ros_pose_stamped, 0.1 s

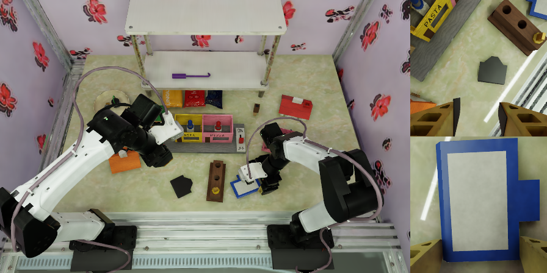R 183 -187 21, -12 32 -94, 94 35 0, 61. L 200 111 208, 18 -35 -92, -82 -57 5, 34. Camera -166 -4 952, 49 -1 -87, -1 -100 0
right_pose: {position: {x: 0.1828, y: -0.1869, z: 0.0209}, orientation: {x: -0.561, y: -0.809, z: -0.098, w: 0.142}}
right_gripper: {position: 0.0610}
left_pose: {position: {x: 0.2003, y: 0.1110, z: 0.2077}, orientation: {x: 0.870, y: -0.452, z: 0.162, w: 0.114}}
left_gripper: {position: 0.0341}

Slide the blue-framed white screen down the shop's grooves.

right_pose: {position: {x: 0.1844, y: -0.1813, z: 0.0745}, orientation: {x: -0.547, y: -0.817, z: -0.136, w: 0.122}}
right_gripper: {position: 0.0196}
left_pose: {position: {x: 0.2166, y: 0.0774, z: 0.2113}, orientation: {x: 0.868, y: -0.456, z: 0.111, w: 0.161}}
left_gripper: {position: 0.0337}
